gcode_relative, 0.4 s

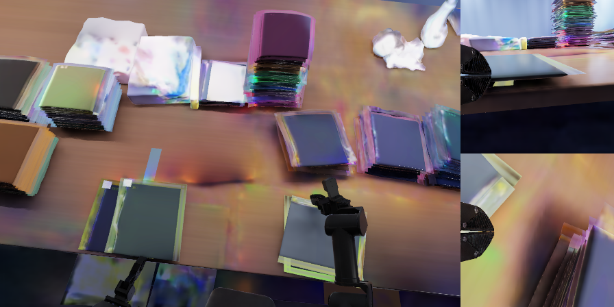R 589 -328 48, 51 28 -81, 49 -87 0, 0. L 248 390 26, 94 -22 -25, -25 7 -97, 0. Camera 78 34 1343, 47 3 -88, 10 -100 2

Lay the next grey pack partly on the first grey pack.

T1 G91 G1 X-6.8 Y0.4 Z-14.1
T2 G91 G1 X-27.1 Y-44.1 Z2.9 A-1.0 B-0.7 C-5.4 S0.0
